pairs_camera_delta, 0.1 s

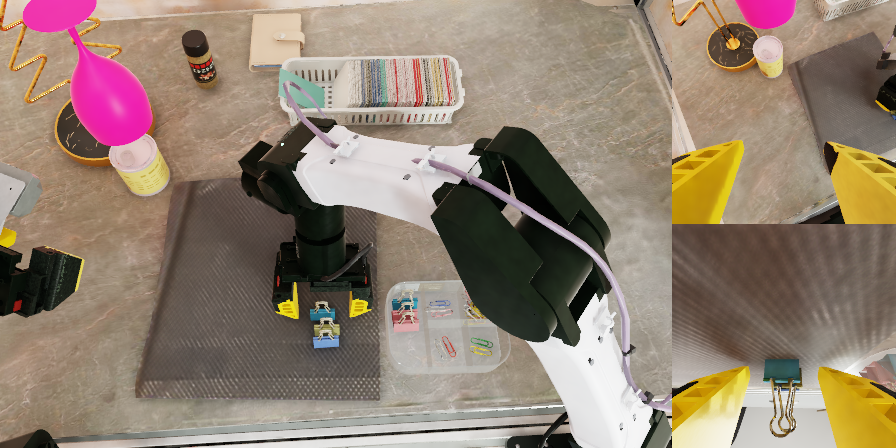R -16 109 707, 2 78 63, 100 -3 1, 66. L -322 30 591, 23 -11 97, 93 33 -18, 80. Camera 703, -1 -45 -89

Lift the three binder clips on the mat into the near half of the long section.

R: position x=+6 y=-28 z=-17 rotation rx=-0.8 ry=+1.1 rz=-0.6 grip=-1 | L: position x=+0 y=+0 z=+0 rotation rx=-0.1 ry=+0.1 rz=+0.0 grip=+1
